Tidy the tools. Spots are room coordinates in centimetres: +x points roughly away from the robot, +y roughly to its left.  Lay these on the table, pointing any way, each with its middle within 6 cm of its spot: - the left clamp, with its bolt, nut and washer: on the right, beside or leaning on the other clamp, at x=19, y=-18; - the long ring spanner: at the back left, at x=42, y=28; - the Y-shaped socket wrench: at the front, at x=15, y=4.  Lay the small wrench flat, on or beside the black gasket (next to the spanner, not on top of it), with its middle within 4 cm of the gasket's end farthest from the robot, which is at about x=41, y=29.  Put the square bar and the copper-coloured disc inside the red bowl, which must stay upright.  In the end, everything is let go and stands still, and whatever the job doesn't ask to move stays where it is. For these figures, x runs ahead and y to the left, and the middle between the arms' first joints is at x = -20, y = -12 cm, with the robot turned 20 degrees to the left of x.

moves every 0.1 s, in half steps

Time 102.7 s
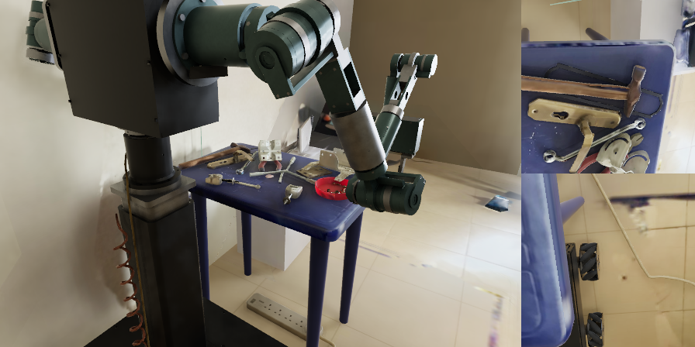C523 R587590459502600501580499440080e557574403 L424533588515596525553471580080e426537532

R500500500500500500480 L500500500500500500468
R496502499500500500480 L502504500500500500468
R496502499500500500494 L502502500500500500490
hold
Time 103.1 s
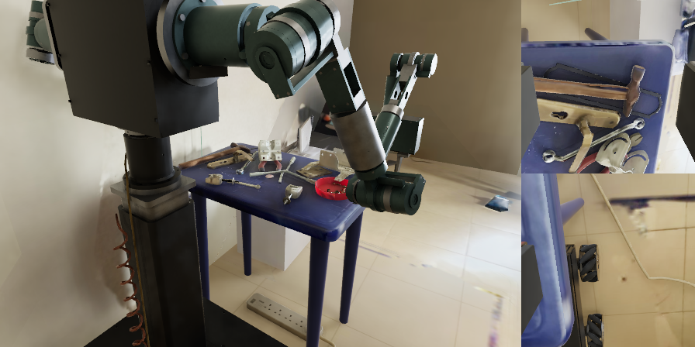C523 R587589459503600502580499440061e556574403 L424533588516596525552471580049e426537532

hold
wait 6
R495502509500496502500e499498506
R474506534503484506500e494498515
R446510566505468507500e486496530
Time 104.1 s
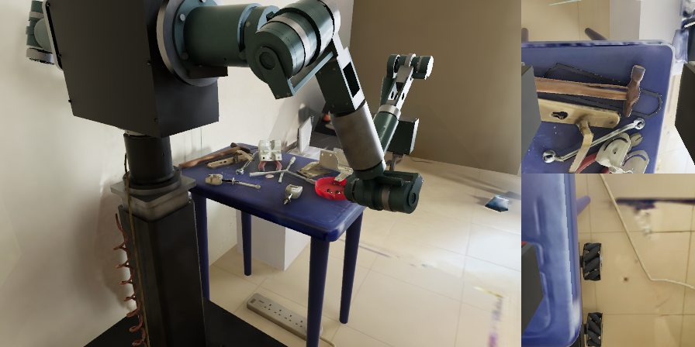C523 R583591464500600503585502447061e555574406 L424533588516596525552471580049e426537532

R419512591507454509500e477492543
R390512611510440513500e473488554
R361510623510430513500e468482563
R335504627511422511500e463476569
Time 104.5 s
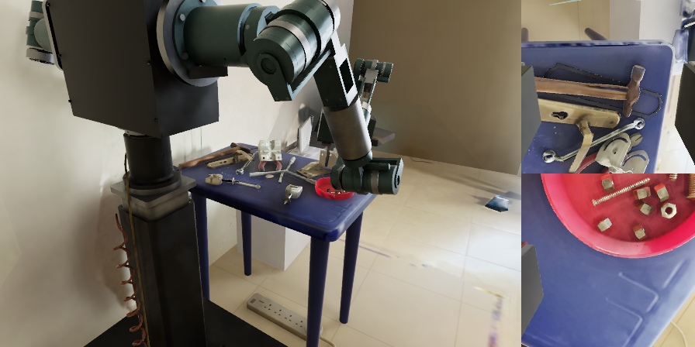C523 R557594489488599507599512493061e549571417 L424533588516596525552471580049e426537532

R312498618513416508500e457472572
R295496602513414506500e455466572
R289496582513414504500e455460570
R292498562512416500500e453456569
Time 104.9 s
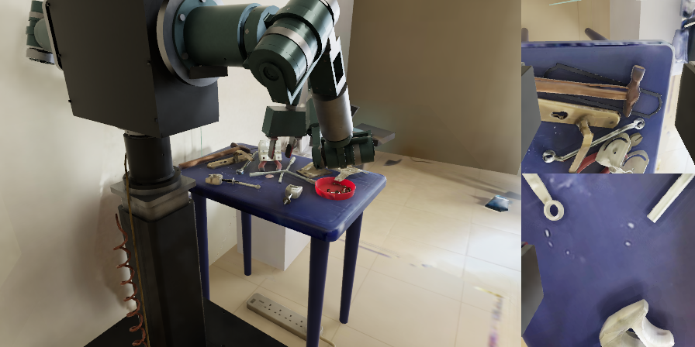C523 R513594510479598506582514556061e539563432 L424533588516596525552471580049e426537532

R307502537509418495500e454452565
R325506519509424493500e457452558
R349512506509430491500e460454550
R378518496508438487500e463456541
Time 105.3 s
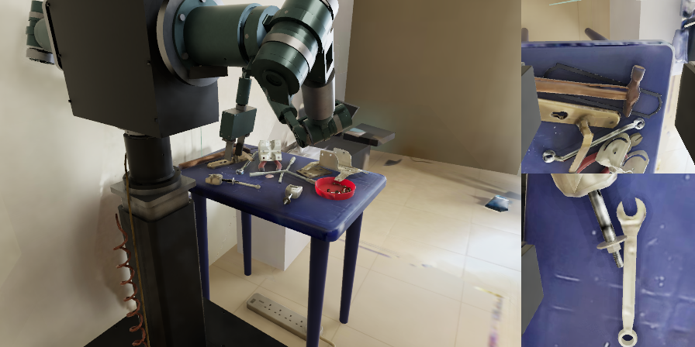C523 R477596514483599502539505592061e530554444 L424533588516596525552471580049e426537532

R406520492506450487500e468462534
R432518491505460489500e475468527
R457514494505472491500e482476518
R477508497503484494500e489486511
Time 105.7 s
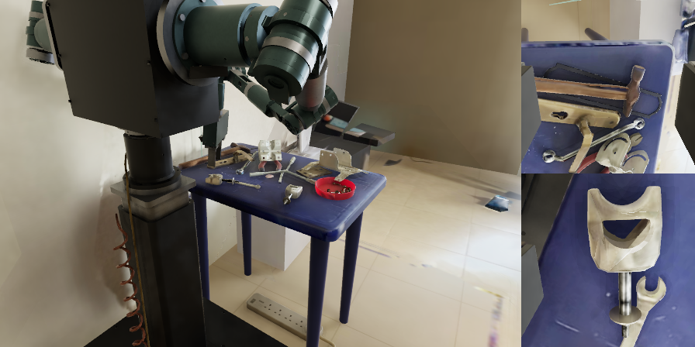C523 R464599513490599502514500599061e526548449 L424533588516596525552471580049e426537532

R492504499500494498500e495494505
hold
hold
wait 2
R502508502500500500506
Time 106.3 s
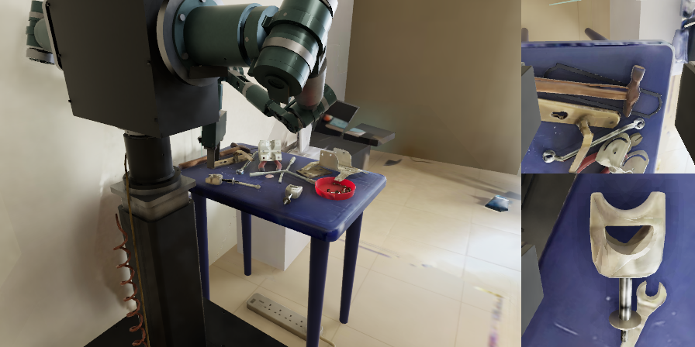C523 R463600513490599501512500599063e525547449 L424533588516596525552471580049e426537532

R504516503500500500506
R506522503
R506526503
R506526503
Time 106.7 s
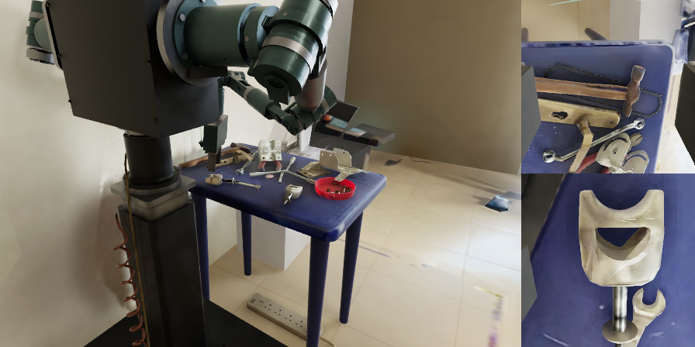C523 R464604514490599502512500599066e525548449 L424533588516596525552471580049e426537532

R506526503e510496501
R504516501e511492505
R504516501
R502524502
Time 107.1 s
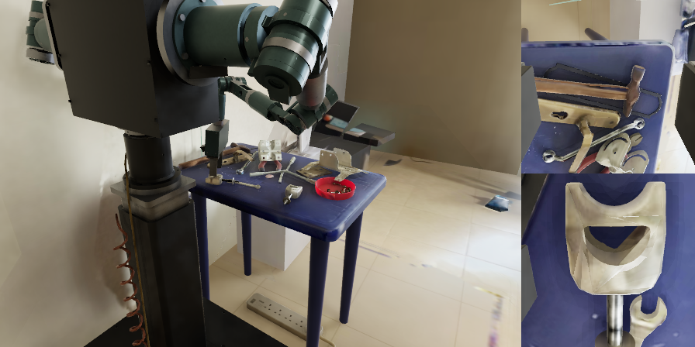C523 R465609515490599502512500599066e527548449 L424533588516596525552471580049e426537532

R500528502
R500520500
R500518500
R498524500
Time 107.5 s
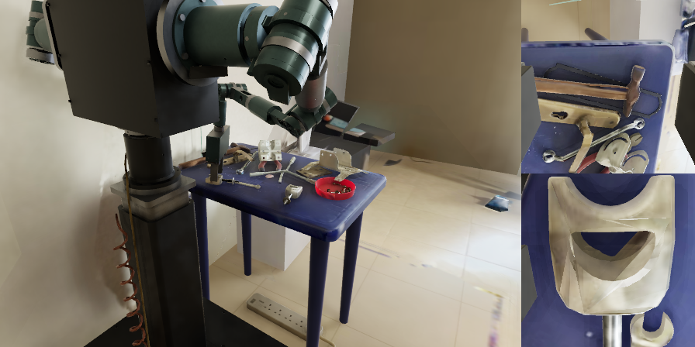C523 R465614515490599501512500599066e526549448 L424533588516596525552471580049e426537532

R498518498
R500510498e504494503
R500504500e505492505
hold
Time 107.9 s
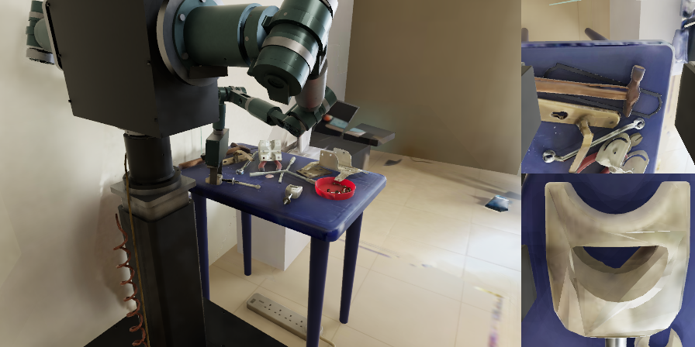C523 R464616515490599501512500599066e526549448 L424533588516596525552471580049e426537532

R500500500500500500460
R500500500500500500460
R500500502500500500460
R500500500500500500460
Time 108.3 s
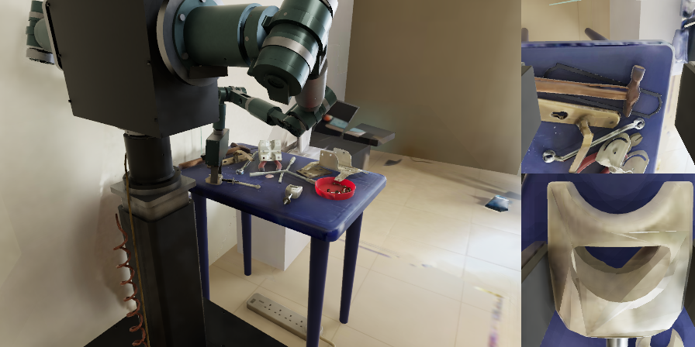C523 R464616515490599501512500599047e526549448 L424533588516596525552471580049e426537532

R500500500500500500460
R500494500
R500486500
R500478500
R500472502
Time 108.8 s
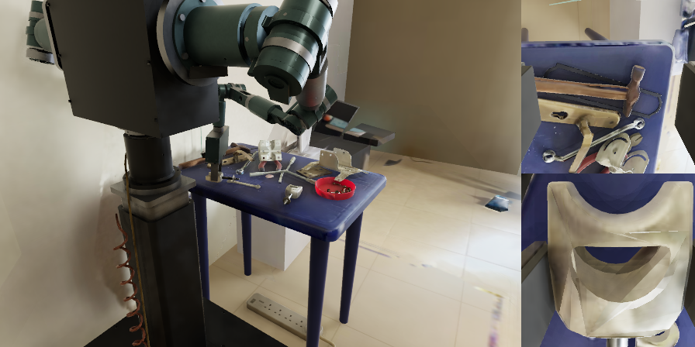C523 R465613514490600501511500599047e527548448 L424533588516596525552471580049e426537532

R500472502
R500480502
R500480502
R500474500
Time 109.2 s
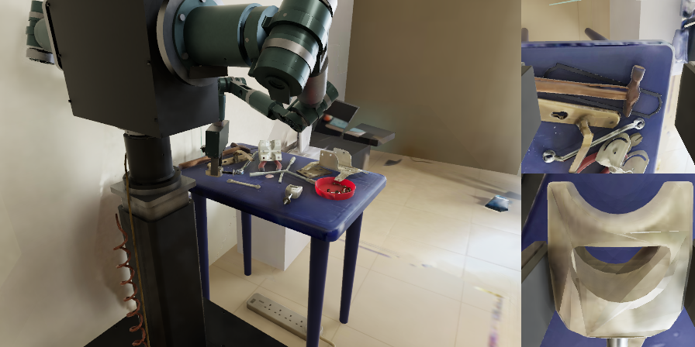C523 R465608515490600501512500599047e527546450 L424533588516596525552471580049e426537532

R498474500
R498482502e507482509
R500486502e509484509
R502492502
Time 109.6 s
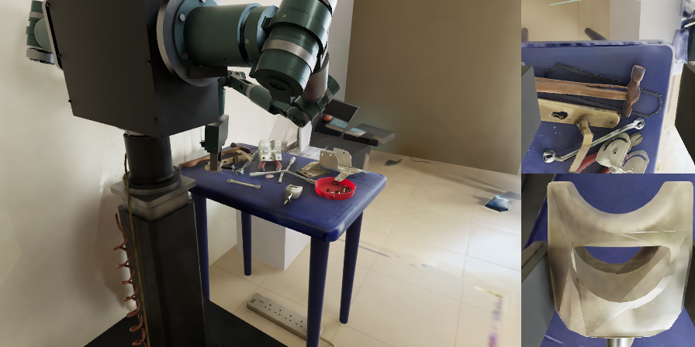C523 R465604515490599501512500599047e529544451 L424533588516596525552471580049e426537532

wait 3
R502500500e502500500
R508500499500506500490e506502497
R516500498500514500490e513504494
R524502497498518500490e519506493
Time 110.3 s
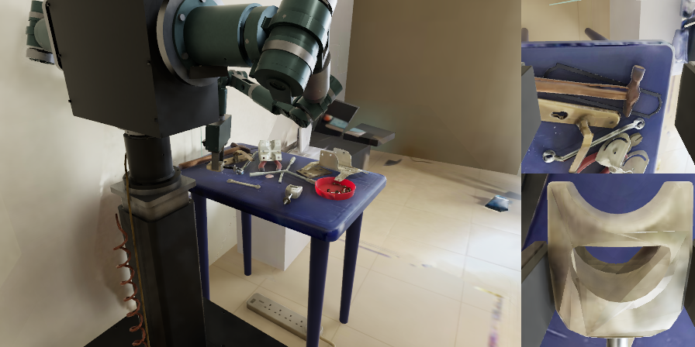C523 R467604515490599502519500598047e531544450 L424533588516596525552471580049e426537532

R533502494498524498490e525508491
R539502493498530500490e532510486
R545504492498532500490e536512483
R551504489498538500490e540512481
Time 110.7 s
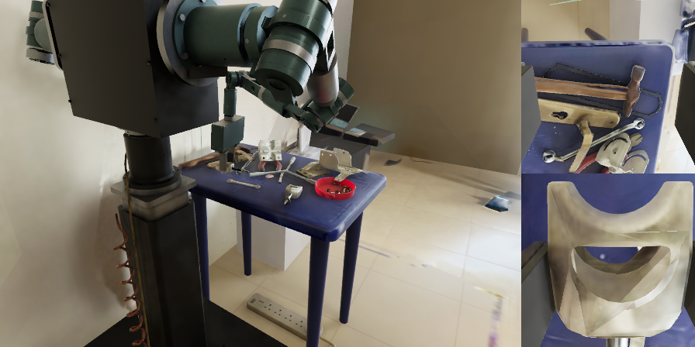C523 R476604513491600503542501591047e538546447 L424533588516596525552471580049e426537532

R557502486496542501490e546510478
R562502484496544499490e547510476
R564502481498548498490e549512471
R566502479498550500490e552512467
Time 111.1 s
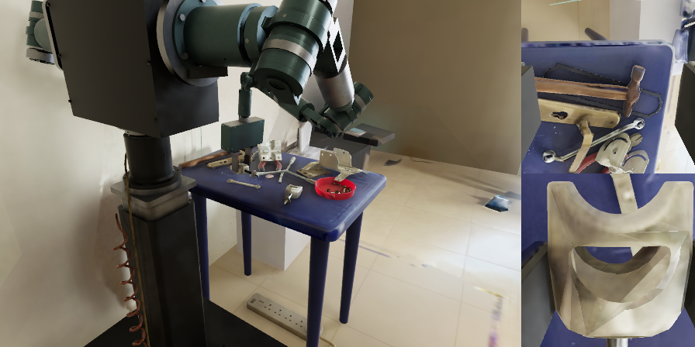C523 R488604509492600504571503570047e548548442 L424533588516596525552471580049e426537532

R570500477498550500490e554510465
R571498473498552498490e554508463
R570498469498554498490e553506461
R570498467498554498490e553504459
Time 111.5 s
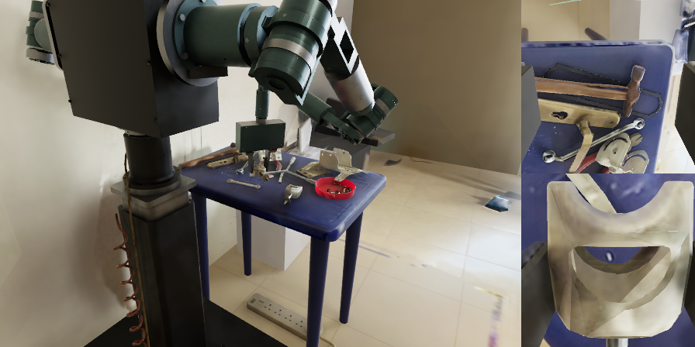C523 R503604503494600505594504535047e559550434 L424533588516596525552471580049e426537532

R572496464498554498490e551504455
R570494463500552498490e548502453
R567496461500552498490e548500453
R563494459500550498490e544498454
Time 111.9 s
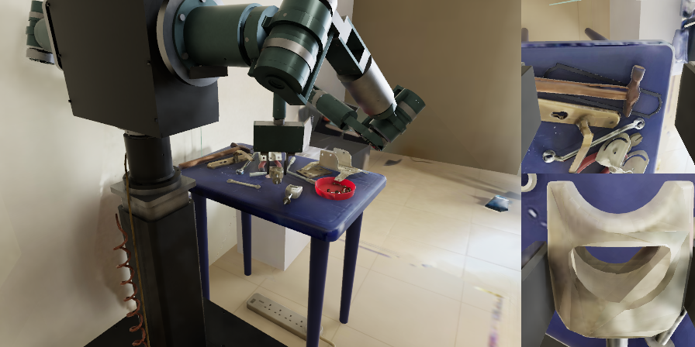C523 R518602494498600507600503494047e569550424 L424533588516596525552471580049e426537532

R561492458499548496490e542496454
R557492458501546496490e539494457
R553492461502544498490e536494455
R547492461502540498490e531494460
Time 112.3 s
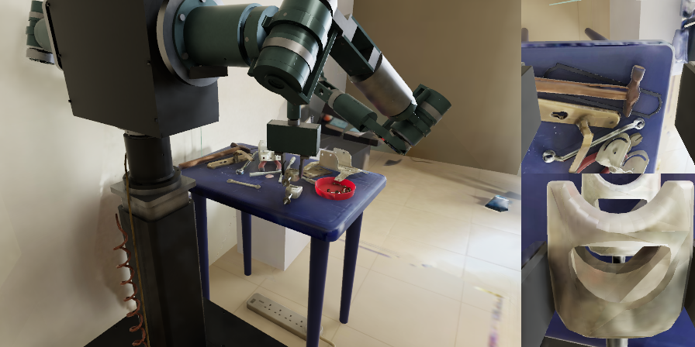C523 R529600485502600508591501460047e577549415 L424533588516596525552471580049e426537532

R544492464501536496490e527492462
R538494465501532496490e524492467
R532494470502530498490e522492469
R527494474500524498490e517494474
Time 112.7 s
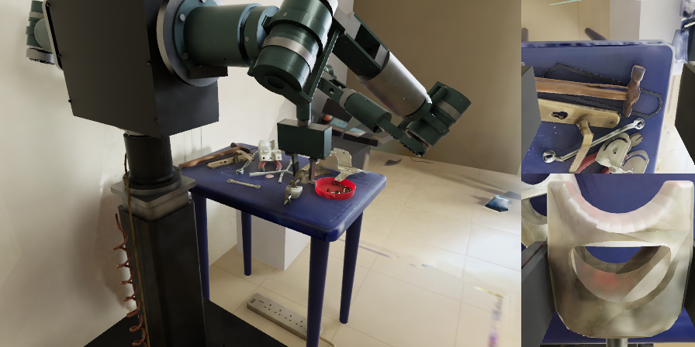C523 R536599478506600508579500439047e582548408 L424533588516596525552471580049e426537532

R521496479502518498490e514494480
R514498486502514500490e510496483
R509498491500508500490e505498491
R504498497e502500498
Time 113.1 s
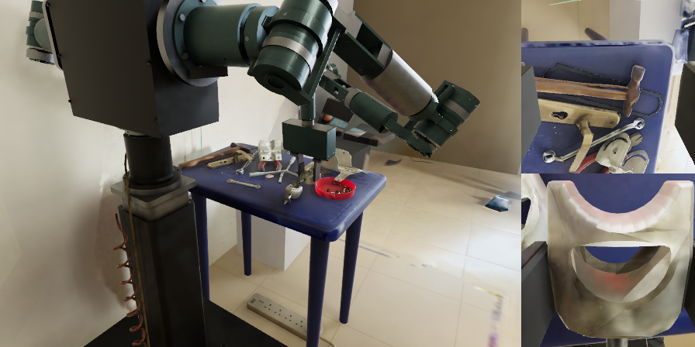C523 R539598476507599508573500432047e584547405 L424533588516596525552471580049e426537532

hold
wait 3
R500510500
R500520500
R500524498
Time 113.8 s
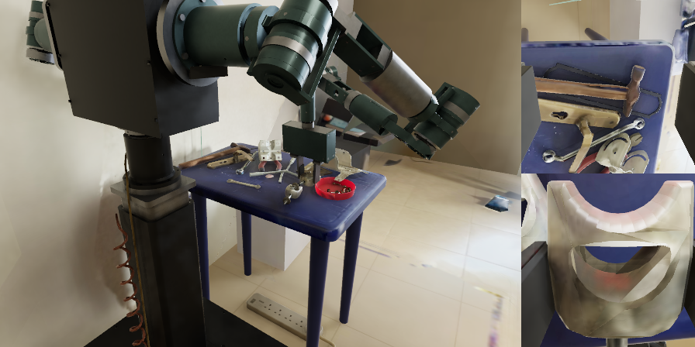C523 R539600476507599508573500432047e584548404 L424533588516596525552471580049e426537532

R500526498
R500528498
R500528498e503496496
R500520498e506492499
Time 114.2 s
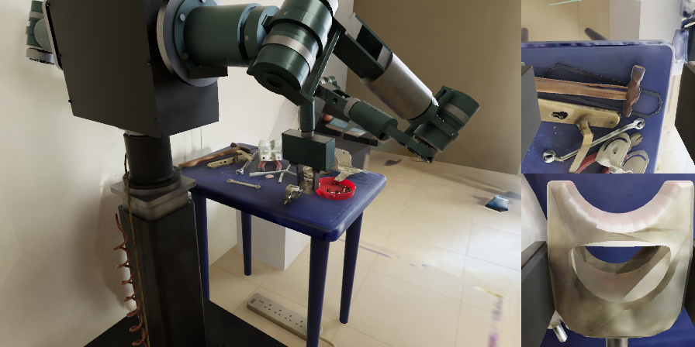C523 R539606475507599508573500432047e584549403 L424533588516596525552471580049e426537532

R502520500
R500526500
R500528498
R500522498
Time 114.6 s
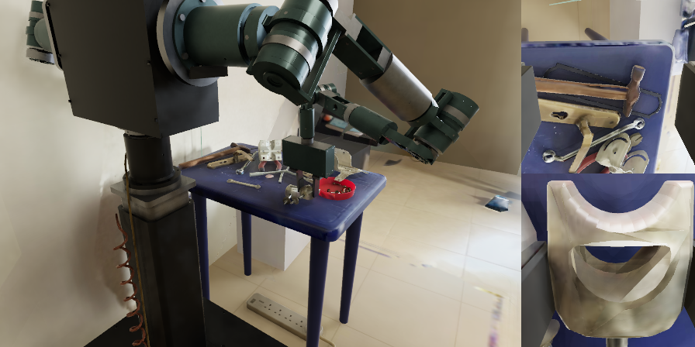C523 R539611475507599508573500432047e583550401 L424533588516596525552471580049e426537532

R500520500
R500522500
R500516498
R498510498e504492501
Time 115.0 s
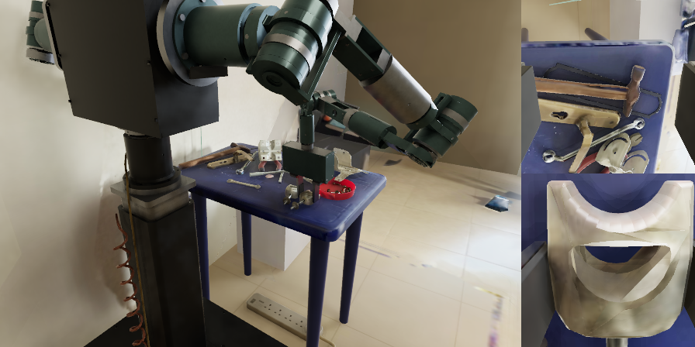C523 R539615475507599508573500432047e583551401 L424533588516596525552471580049e426537532

R500504500500498500514e506490503
R502500500500500500510
hold
hold
